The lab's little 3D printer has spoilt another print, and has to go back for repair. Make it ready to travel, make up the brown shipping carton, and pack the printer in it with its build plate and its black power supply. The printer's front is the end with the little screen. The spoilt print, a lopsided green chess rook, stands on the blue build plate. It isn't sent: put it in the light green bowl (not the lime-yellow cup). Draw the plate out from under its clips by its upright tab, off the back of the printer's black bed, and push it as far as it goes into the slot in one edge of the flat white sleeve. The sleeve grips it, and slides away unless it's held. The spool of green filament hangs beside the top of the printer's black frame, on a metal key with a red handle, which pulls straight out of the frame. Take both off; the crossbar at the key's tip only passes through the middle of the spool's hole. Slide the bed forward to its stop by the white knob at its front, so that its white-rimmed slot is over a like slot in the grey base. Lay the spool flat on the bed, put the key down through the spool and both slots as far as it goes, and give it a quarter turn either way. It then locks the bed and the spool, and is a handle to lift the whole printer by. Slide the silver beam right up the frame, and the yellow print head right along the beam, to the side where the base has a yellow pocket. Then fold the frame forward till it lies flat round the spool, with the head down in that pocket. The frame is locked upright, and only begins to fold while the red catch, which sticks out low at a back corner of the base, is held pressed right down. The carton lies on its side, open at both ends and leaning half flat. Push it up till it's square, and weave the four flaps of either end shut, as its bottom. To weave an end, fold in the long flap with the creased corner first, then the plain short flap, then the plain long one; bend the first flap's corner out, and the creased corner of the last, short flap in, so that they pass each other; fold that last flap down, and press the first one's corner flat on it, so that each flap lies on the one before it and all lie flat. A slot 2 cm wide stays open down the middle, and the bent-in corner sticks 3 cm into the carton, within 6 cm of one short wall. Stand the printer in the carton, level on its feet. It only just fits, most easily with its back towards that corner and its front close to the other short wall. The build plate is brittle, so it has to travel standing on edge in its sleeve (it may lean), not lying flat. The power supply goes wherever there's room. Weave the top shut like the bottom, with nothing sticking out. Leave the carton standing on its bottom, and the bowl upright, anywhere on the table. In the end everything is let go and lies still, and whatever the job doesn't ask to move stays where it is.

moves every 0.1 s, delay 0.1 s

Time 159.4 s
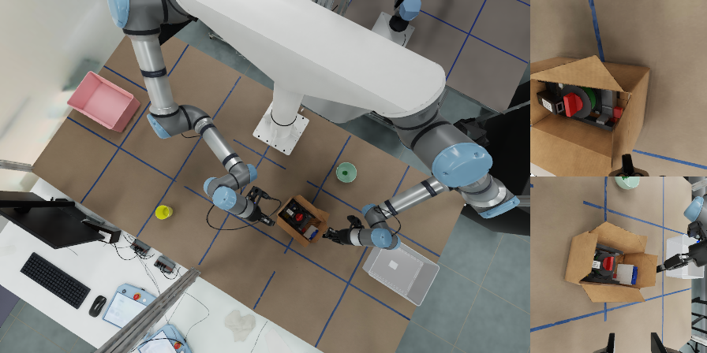C583 R506756231556577468567436463042 L574800211443582491570542443000

L514496520
L520496525
L513497529
L504498533
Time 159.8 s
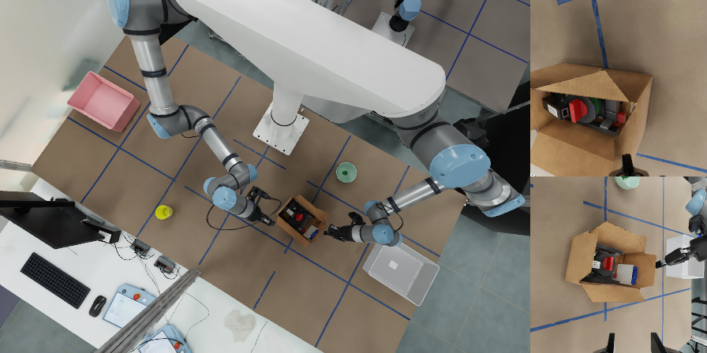C583 R506756231556577468567436463042 L577799215444582491571542443000

L490502533
L478505533
L475512522
L474517512
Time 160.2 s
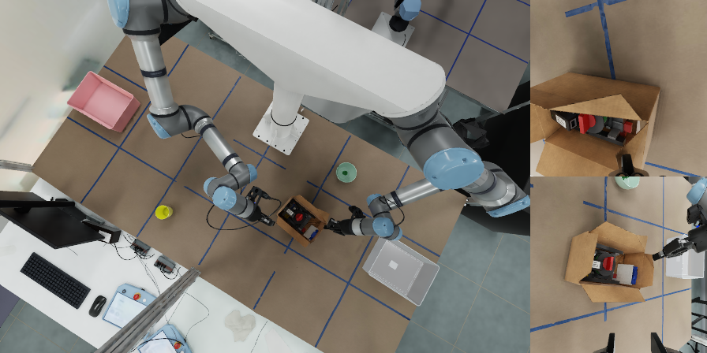C583 R506756231556577468567436463042 L576799222443582491570542443000

L479517502
L484516496
L490512495
L494508496
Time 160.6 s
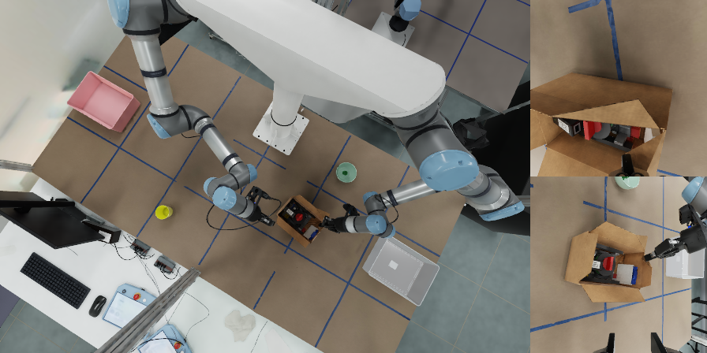C583 R506756231556577468567436463042 L571803224443582491570542443000

L496504498
L498502499
hold
hold
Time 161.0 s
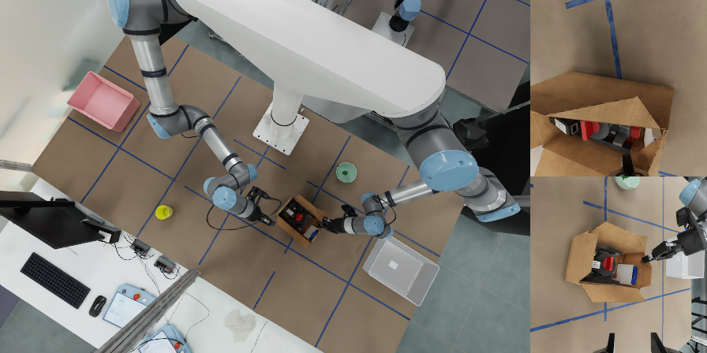C583 R506756231556577468567436463042 L570805223443582491570542443000

hold
L502490504
L505482507
L500473507500501496500
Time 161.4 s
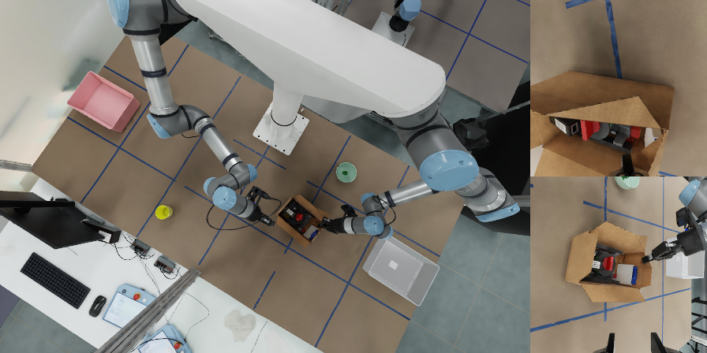C583 R506756231556577468567436463042 L569804223443582491570542443000

L495467505500501493500
L485470501499502488500
L478474499498502485500
L470488496498503482500
